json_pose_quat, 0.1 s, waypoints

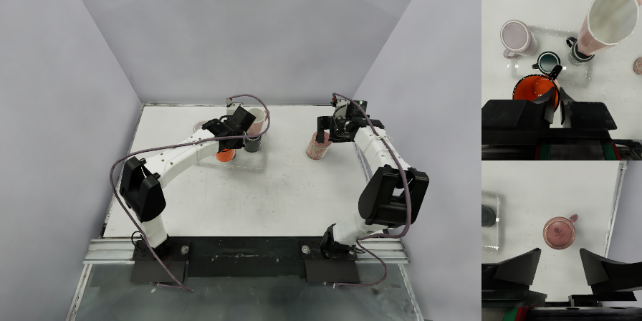R 412 -353 161, 63 4 -78, 7 -100 0, 84. L 372 41 192, 69 1 -72, 0 -100 -1, 7. Camera -112 12 858, 51 0 -86, 0 -100 0
{"right": {"position": [0.412, -0.353, 0.161], "rotation": [0.010, -0.942, -0.033, -0.333], "gripper": 0.084}, "left": {"position": [0.372, 0.041, 0.192], "rotation": [0.005, -0.927, 0.002, -0.375], "gripper": 0.007}}

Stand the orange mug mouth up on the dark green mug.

{"right": {"position": [0.408, -0.352, 0.151], "rotation": [0.014, -0.948, -0.033, -0.318]}, "left": {"rotation": [-0.001, -0.927, -0.004, -0.376], "gripper": 0.000}}
